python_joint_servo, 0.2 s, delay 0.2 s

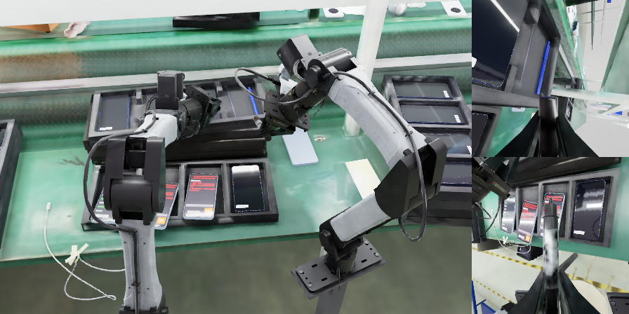R joints 8 63 80 -77 -18 37, 226 -148 291, 43 37 -83, -29 -81 -51, 13. L joints -30 109 83 -1 31 -69, 431 -119 229, 41 -83 -39, 8 -39 92, 15. Camera -477 270 991, 65 -32 -69, -44 -90 0
right.servo_j([0.133, 1.104, 1.394, -1.342, -0.315, 0.640])
right.gripper.move(0.013)
left.servo_j([-0.523, 1.900, 1.450, -0.015, 0.534, -1.213])
left.gripper.move(0.015)

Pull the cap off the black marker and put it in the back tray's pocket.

right.servo_j([0.127, 1.133, 1.348, -1.305, 0.196, 0.437])
right.gripper.move(0.005)
left.servo_j([-0.595, 2.010, 1.742, -0.316, 0.352, -0.576])
left.gripper.move(0.000)
